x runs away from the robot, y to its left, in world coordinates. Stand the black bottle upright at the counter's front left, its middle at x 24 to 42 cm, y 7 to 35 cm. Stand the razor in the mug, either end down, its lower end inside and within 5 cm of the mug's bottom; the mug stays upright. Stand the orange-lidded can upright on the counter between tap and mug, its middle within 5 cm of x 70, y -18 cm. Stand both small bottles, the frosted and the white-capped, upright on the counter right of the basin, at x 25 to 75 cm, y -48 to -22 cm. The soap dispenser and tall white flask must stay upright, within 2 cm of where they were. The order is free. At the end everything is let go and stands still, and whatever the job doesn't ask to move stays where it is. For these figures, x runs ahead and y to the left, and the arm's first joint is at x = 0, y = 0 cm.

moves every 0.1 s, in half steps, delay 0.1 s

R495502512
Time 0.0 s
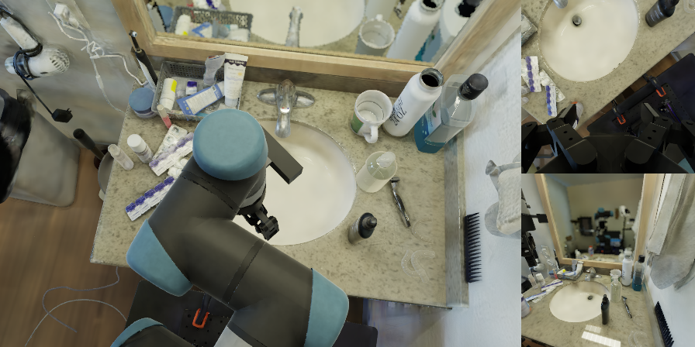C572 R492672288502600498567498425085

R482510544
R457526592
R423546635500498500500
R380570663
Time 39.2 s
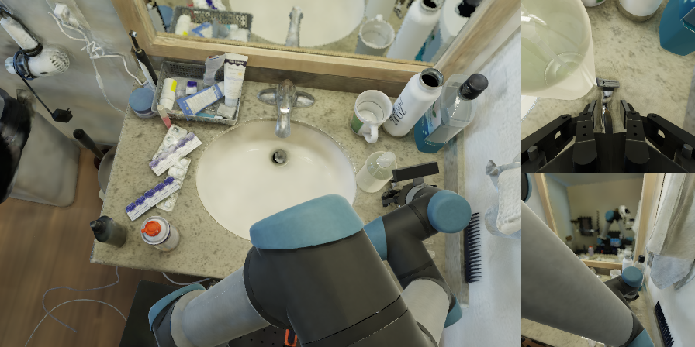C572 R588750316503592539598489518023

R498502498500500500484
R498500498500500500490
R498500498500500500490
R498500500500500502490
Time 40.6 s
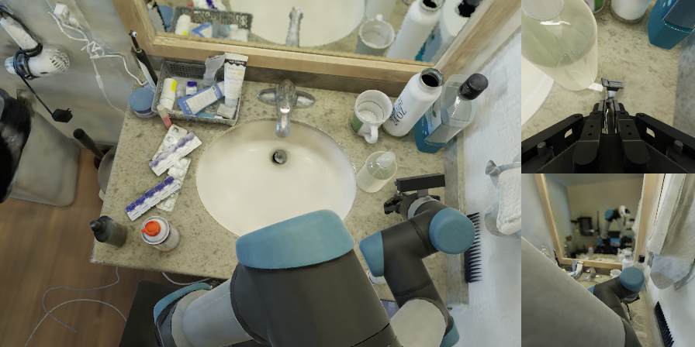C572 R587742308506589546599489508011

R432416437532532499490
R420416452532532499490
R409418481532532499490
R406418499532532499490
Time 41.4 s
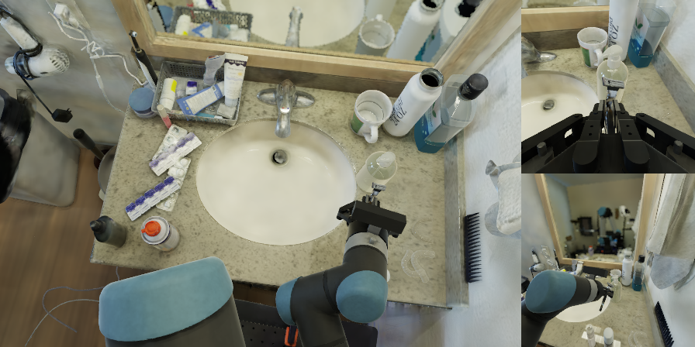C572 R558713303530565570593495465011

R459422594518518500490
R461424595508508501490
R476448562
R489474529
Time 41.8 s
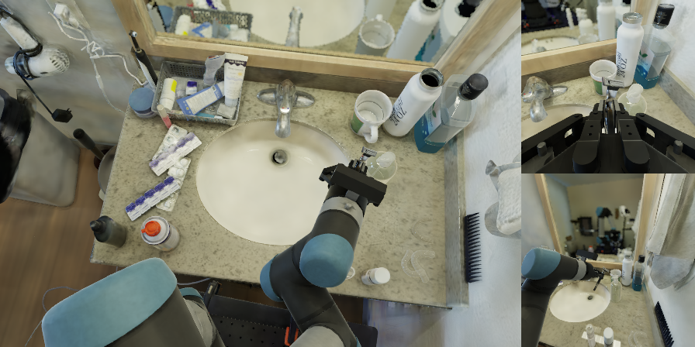C572 R551700319537558573589500455011

R500496502
R500496502
R502496500
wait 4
R507496509500500498490
R525488533505500494490
R550482565511502491490
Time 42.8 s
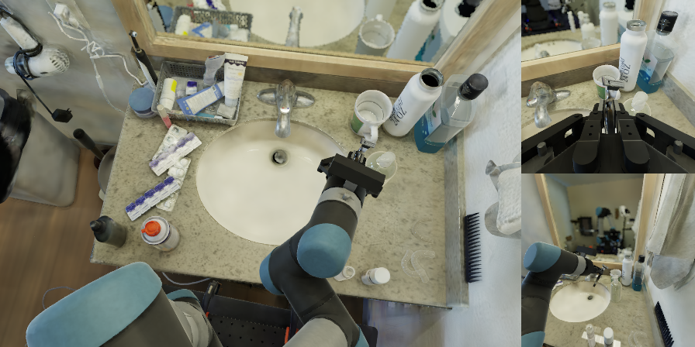C572 R551698322537557573589500455011

R571480597517502488490
R581486622521502486490
R577496640526500484490
R566510649528500485490
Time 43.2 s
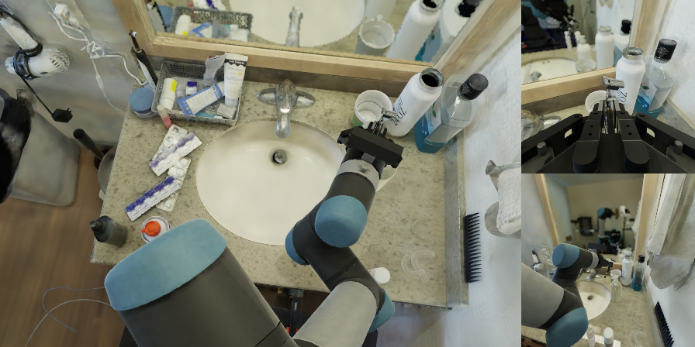C572 R563695339542545579589497454011

R550524645529498487490
R533536634529498489490
R515542612527498493490
R504540585521500494490
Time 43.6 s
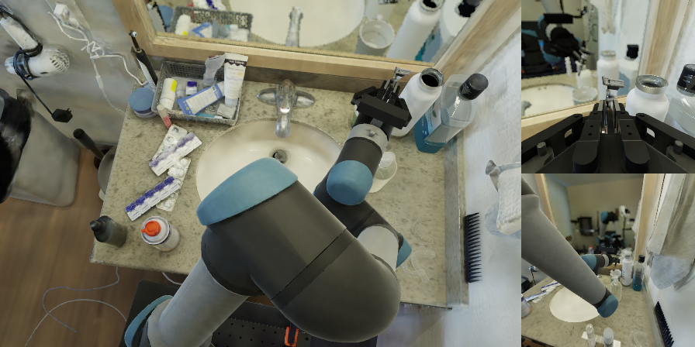C572 R572698365545526586589498454011

R499530552512500497490
R498518522
R497508506
R498506500
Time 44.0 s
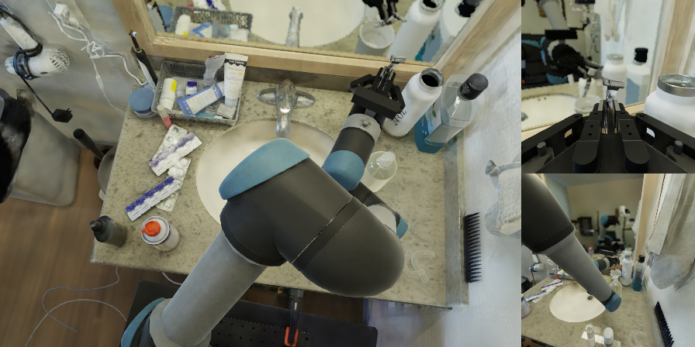C572 R572702374545518587589500454011

R498506500
R498504500
R500504500
R500504500
R500504500
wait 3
R500514500
R500526500
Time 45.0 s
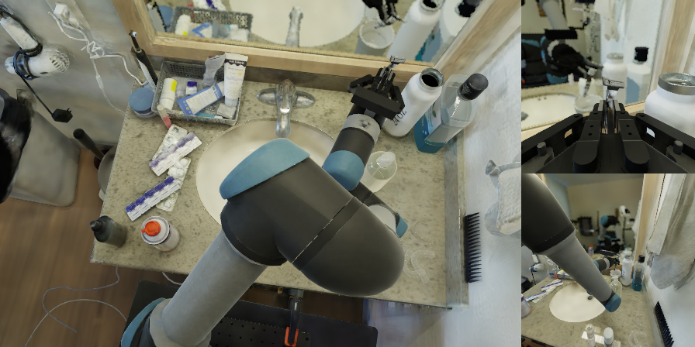C572 R572703374545519587589500454011

R500534500
R500532502
R500530502
R500530502
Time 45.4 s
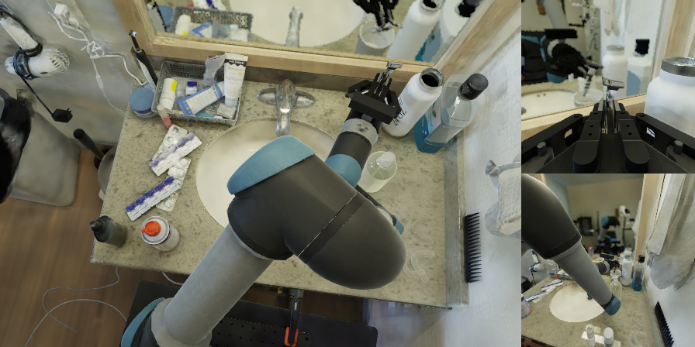C572 R572709374545519587589500454011

R500524500
R500524502
R502526502
R502530502
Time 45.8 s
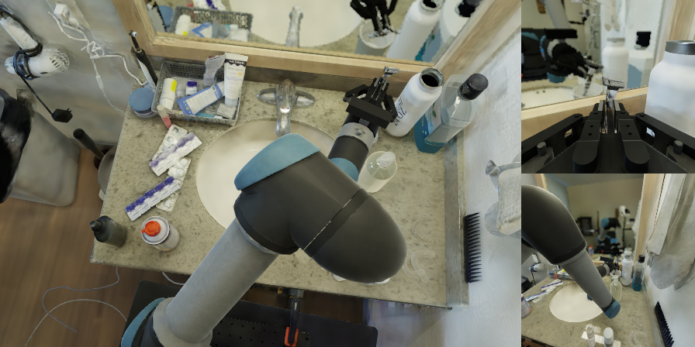C572 R572714374545519587589500454011

R502530500
R500530500
R502530500
R502524502
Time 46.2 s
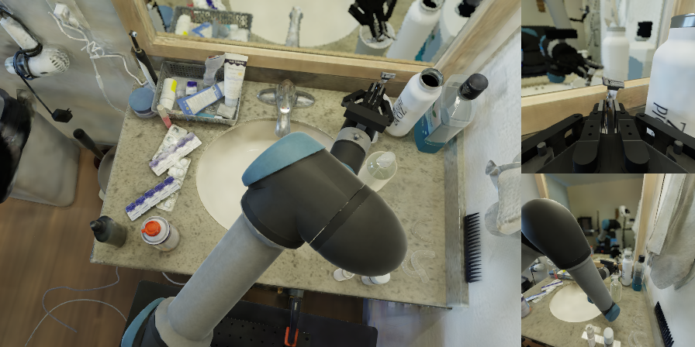C572 R572720374545519587589500454011

R502516502
R502510502
R502504500
hold
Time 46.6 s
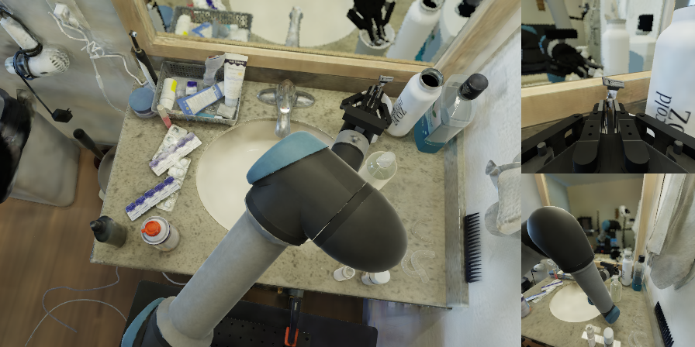C572 R572724374545519587589500454011

R502498500502498498534
R502498500502498498534
R502496500500500500534
R502498500500500500524
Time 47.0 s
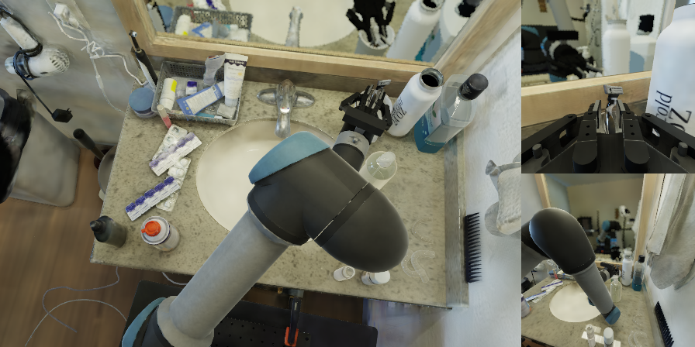C572 R572724374544518588589500455028

R500498500500500500511
hold
hold
hold
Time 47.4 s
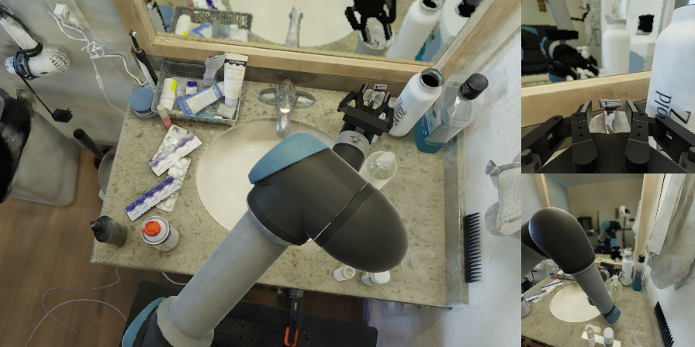C572 R572724374544518588589500455045

R491484485
R483470468
R472446441489500505500
R465434426479500510500
R460420418468500515540
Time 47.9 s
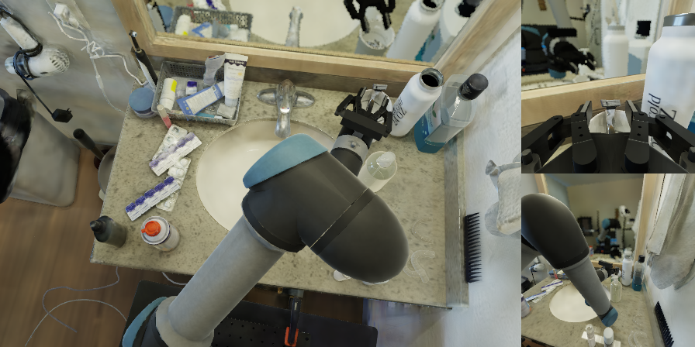C572 R569718367544523587589500455045

R461418422468500515540
R477444450479500510539
R492474477492500503526
R502498500500500500513
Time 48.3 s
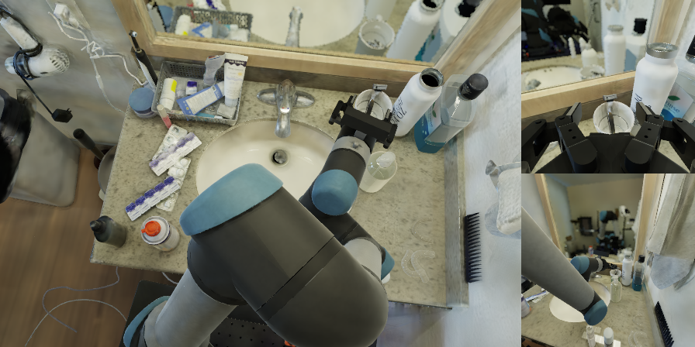C572 R563706355541540582589500455078

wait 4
R496502502
R485502505497500506500
R467504511495498512500
R444504517494498520500
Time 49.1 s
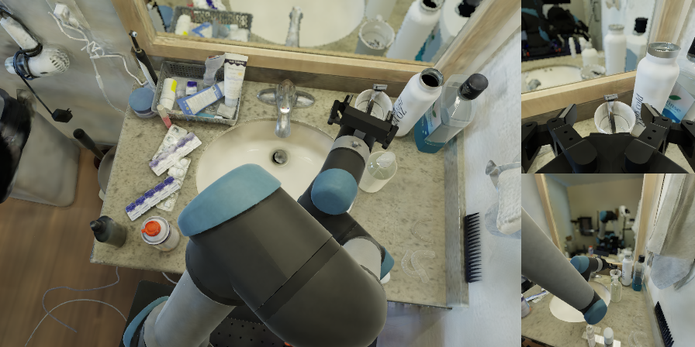C572 R561706356540541582589501455085

R422506521492498523500
R404506521489498529500
R386506517485498533500
R370508512482500536500
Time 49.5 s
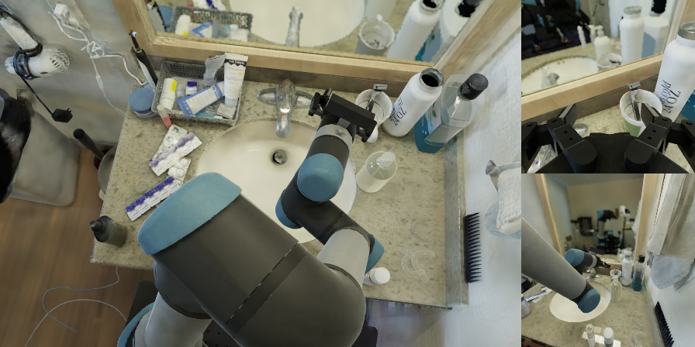C572 R548707359532552579589512456085

R355510502478500536500
R344512491474502536500
R334512476472502536500
R327512459468504535500
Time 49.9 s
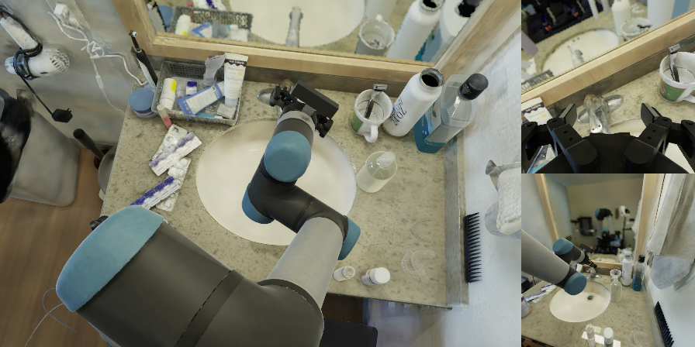C572 R522709360519568571584526453085

R325512441467504533500
R326512425463504529500
R330512407461504524500
R339510394460506520500
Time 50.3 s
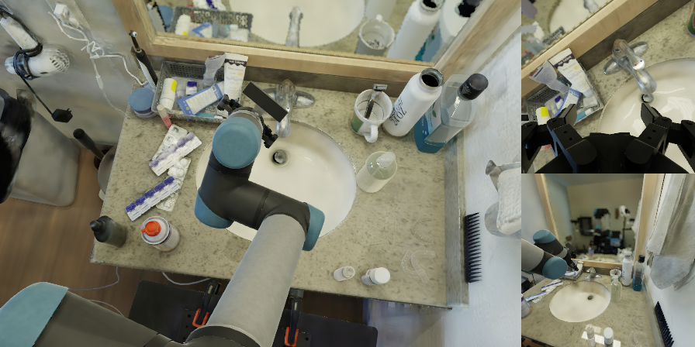C572 R490712349505584554577531444085

R351508381460506516500
R366508373461506512500
R380506366463506508500
R397504363466506503500
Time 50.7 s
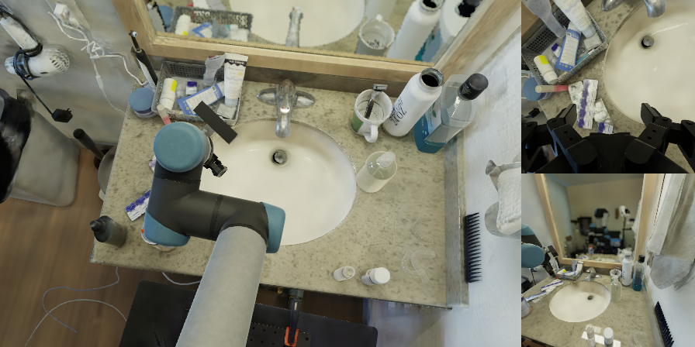C572 R464713328497595531572523435085

R412502367468506501500
R428502372470504497500
R443500384472504497500
R456500397478502496500
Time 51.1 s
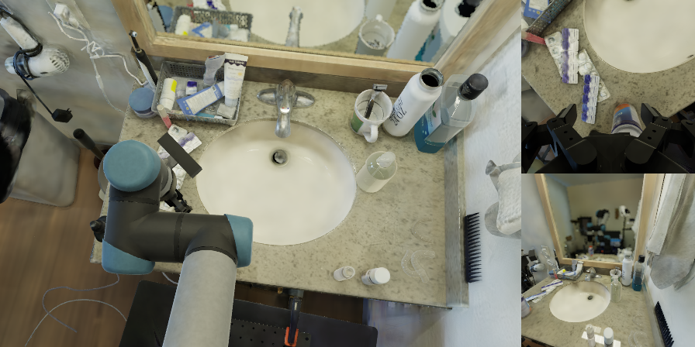C572 R449713305498599511570510429085

R468498417482502496500
R478500436488502495500
R488500461492502497500
R496500482
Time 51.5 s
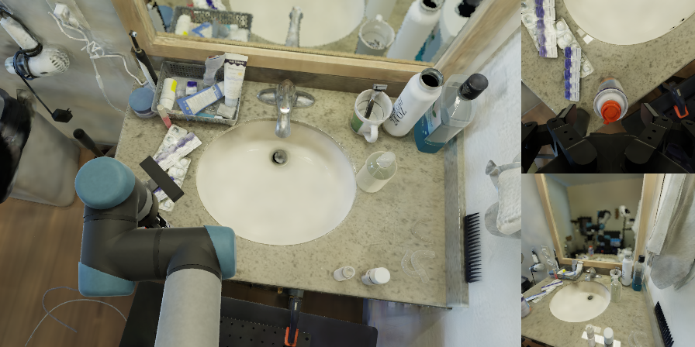C572 R443713291500600501569501427085

R499500494
R500502496
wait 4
R494508495
R491516493498500498500
R491526493
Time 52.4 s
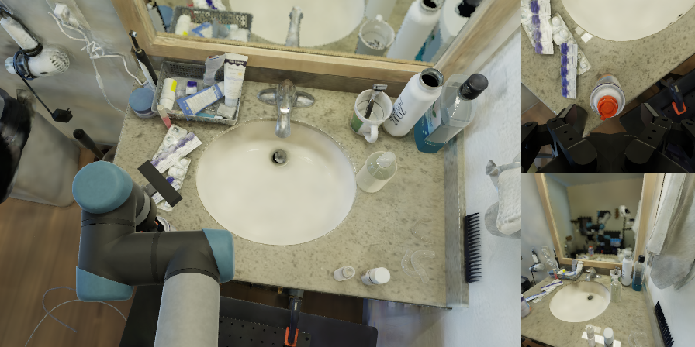C572 R442714289500600500568500427085

R496530498
R500534500
R500536500
R500532500
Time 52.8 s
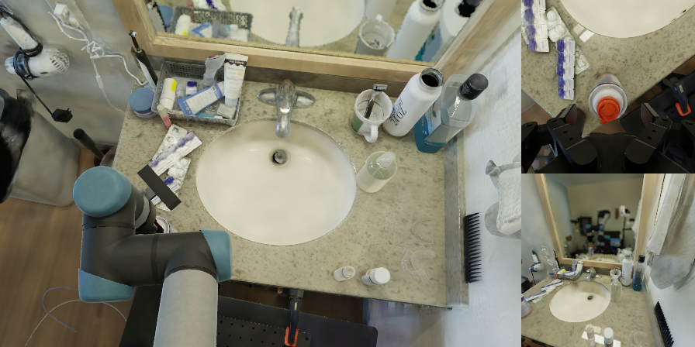C572 R442719288501600500568499427085

R500532500
R500532500
R500536500
R500534500
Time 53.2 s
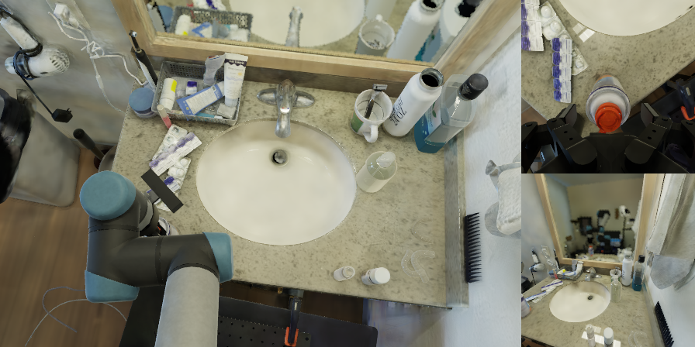C572 R442724288501600500568499427085

R500532500
R500520498
R500512500
R500508500
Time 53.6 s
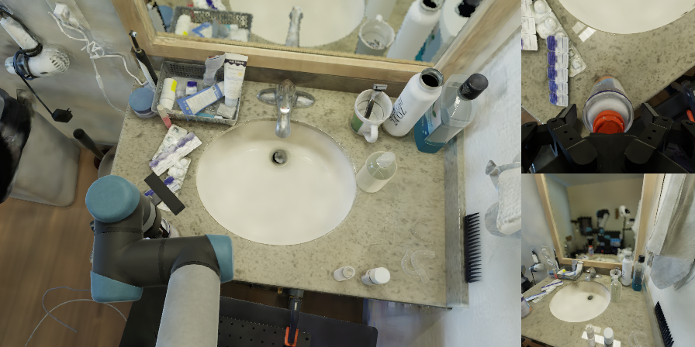C572 R442729288501600500568499427085

R500506500500500500460
R500504500500500500460
R500502500500500500460
R500502500500500500460
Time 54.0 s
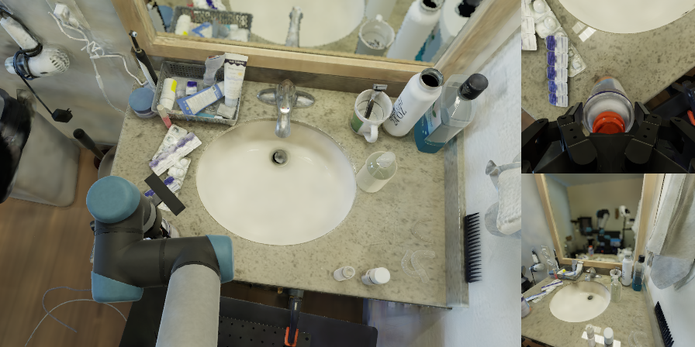C572 R442730288501600500568499427065

R500496498500500500460
R500500500500500500460
R500496500500500500460
hold
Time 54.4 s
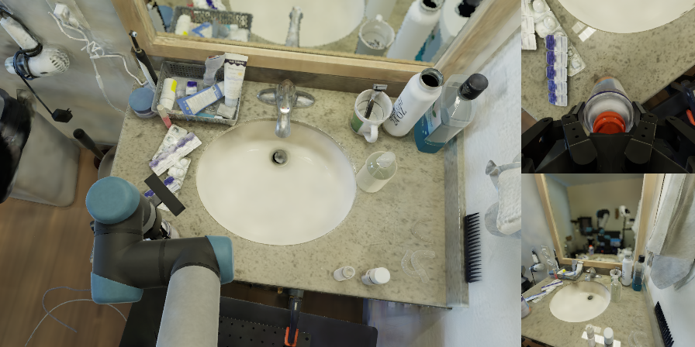C572 R442729288501600499568499427062

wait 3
R500460502
R500420502
R500428502
R500468502
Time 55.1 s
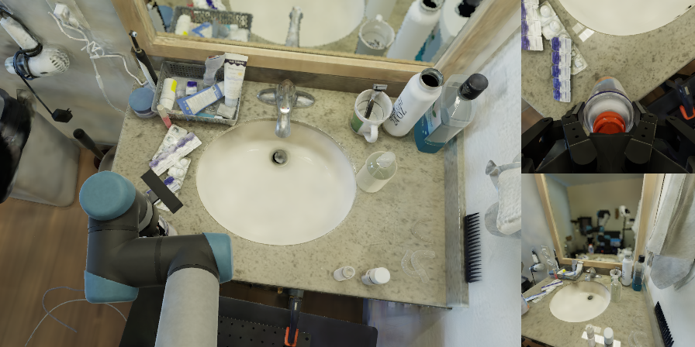C572 R442721288501600499568499427061

hold
hold
R509498513
R536494548500506500490
R577490594500512500490
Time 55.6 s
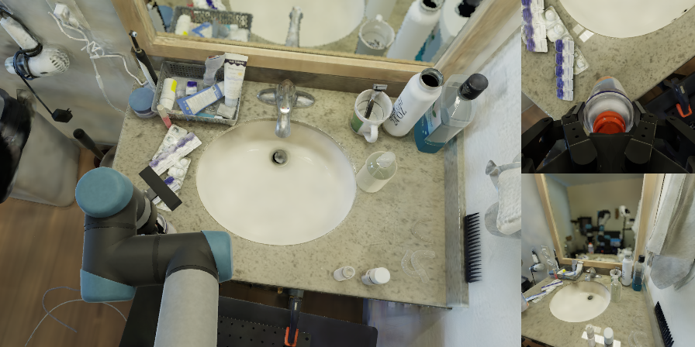C572 R443719289501600500568499427061

R628490635500518500490
R678494656500522500490
R724502658500526500490
R759510644500528500490
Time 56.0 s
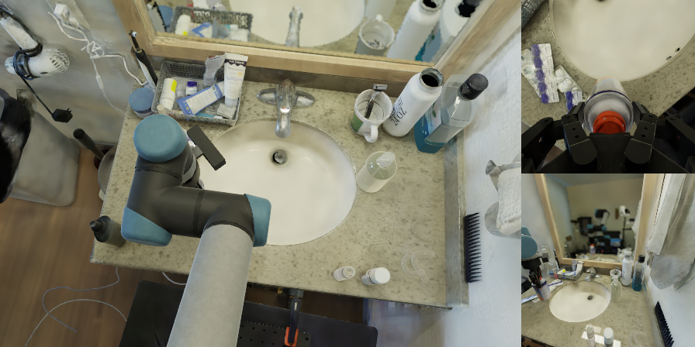C572 R467718313501600499559499420061

R778518615500526502490
R779524581502524500490
R755528549502522500490
R707528522500518500490
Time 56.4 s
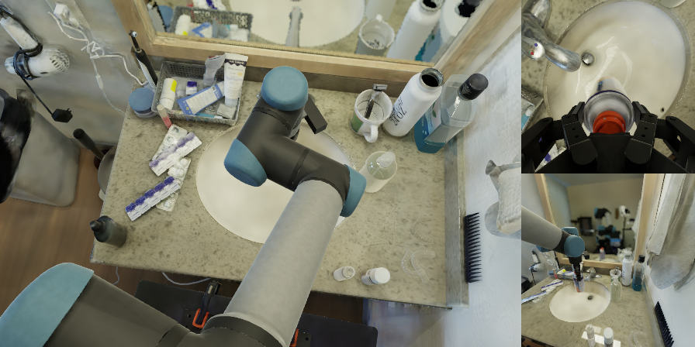C572 R515721332501600500546499411061

R634518507500512500490
R560508500
R514502499
hold
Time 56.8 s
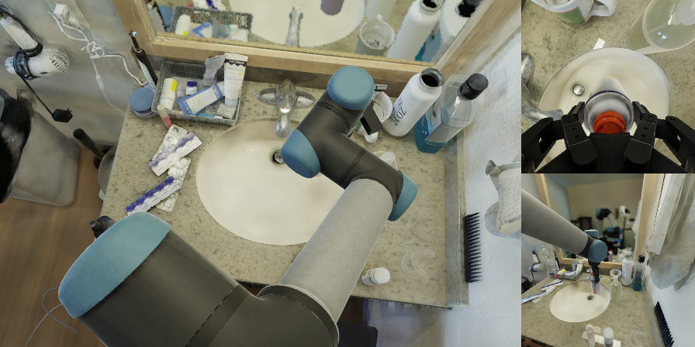C572 R538724334501600500539499408061

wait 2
R506500517
R522500560
R539502614
R546508653
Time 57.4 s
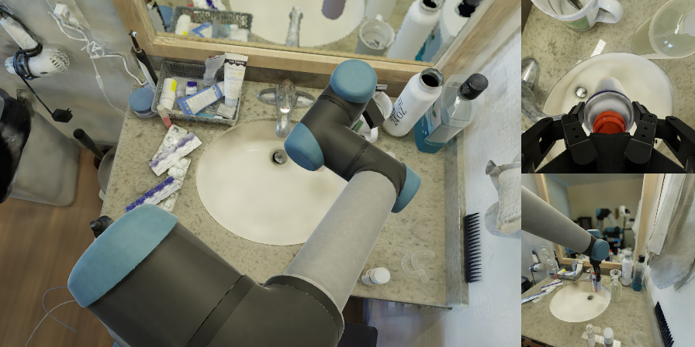C572 R540724341501600500539500408061

R541518661
R529522639
R517518594
R504510543
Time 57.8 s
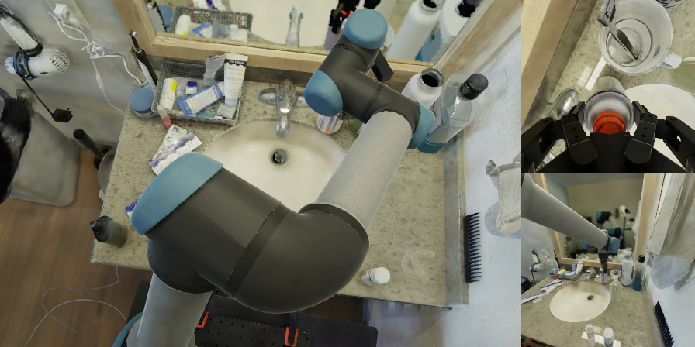C572 R547726367501600500539500408061

R499506510
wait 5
R498504500
R498506500500498502490
R500506500
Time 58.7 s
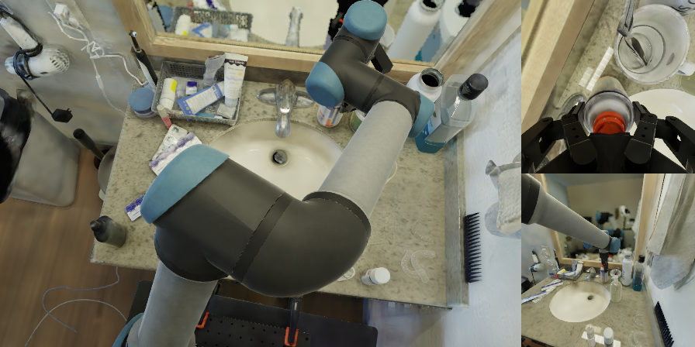C572 R548727371501600500539500408061

R500506498
R502504500
R502504500
R502504500
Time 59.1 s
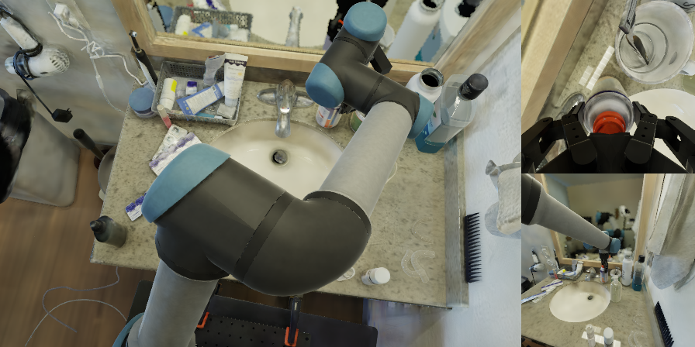C572 R547728370500600500540500408061

R502504500
R502504500
R502504498
R502504498
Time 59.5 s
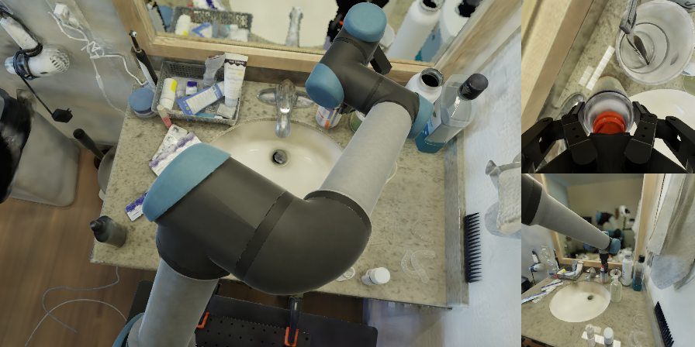C572 R547729370500600500540500408061

R502504500
R502504500
R502504500
R502504500
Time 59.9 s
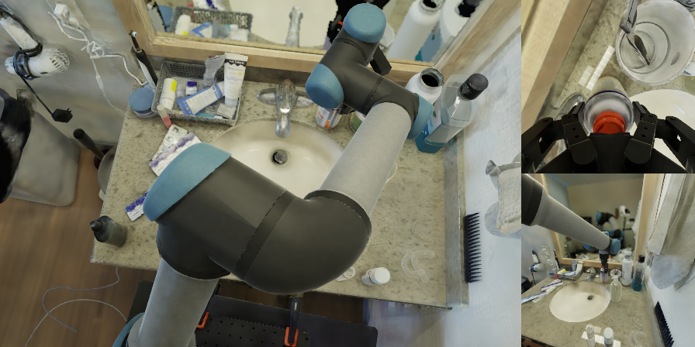C572 R547730370500600500540500408061

R500500500
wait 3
R500500500500500500520
R500500500500500500520
R500500500500500500520
R500500500500500500515
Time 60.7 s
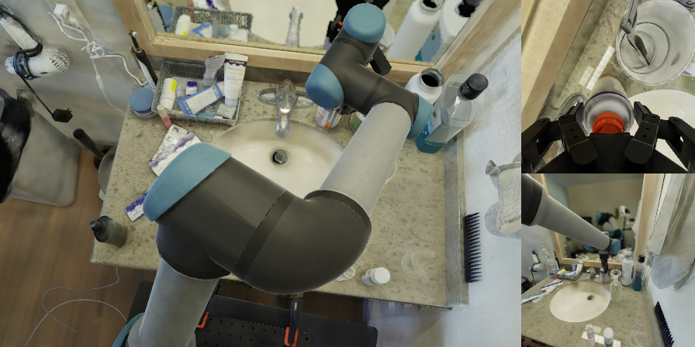C572 R547730371500600500540500408073

R500472500
R500446500
R500406500
R502384502
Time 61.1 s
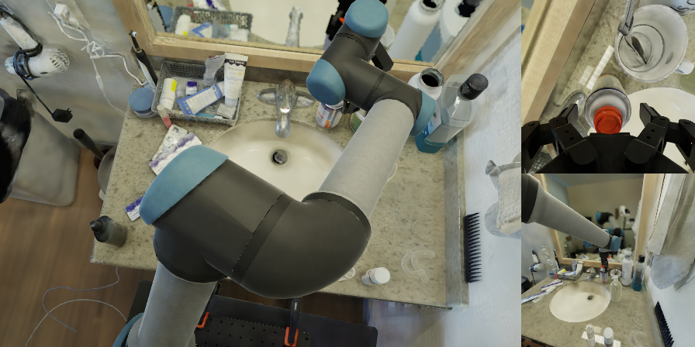C572 R547724370500600499540499408081

R494384477
R489400451
R488444455
R498472482
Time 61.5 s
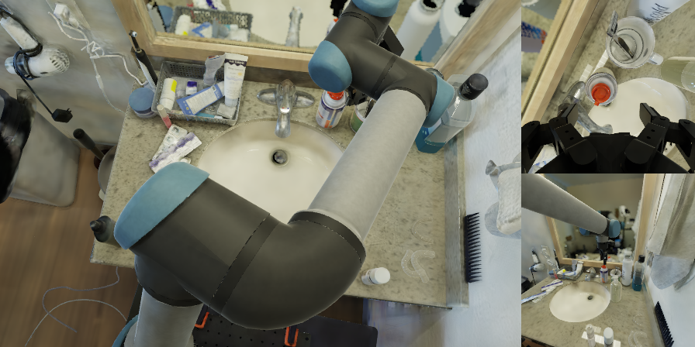C572 R546706365500600499540500408081

R500496500
R502496500
hold
hold
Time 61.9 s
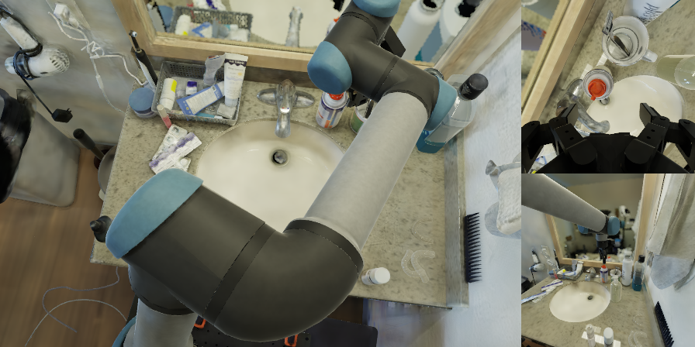C572 R546705364500600500540500408081

hold
hold
hold
hold
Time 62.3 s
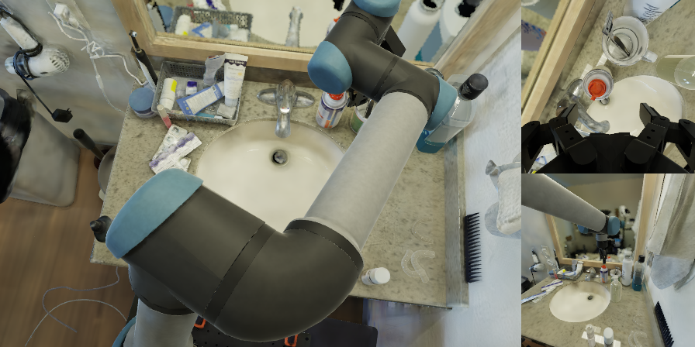C572 R546705364500600500540500408081

hold
hold
hold
hold
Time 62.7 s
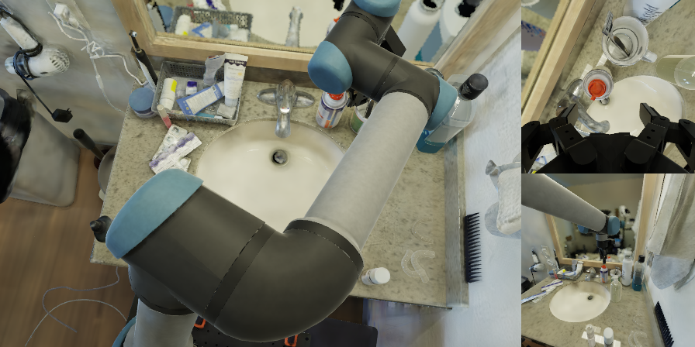C572 R546705364500600500540500408081

done
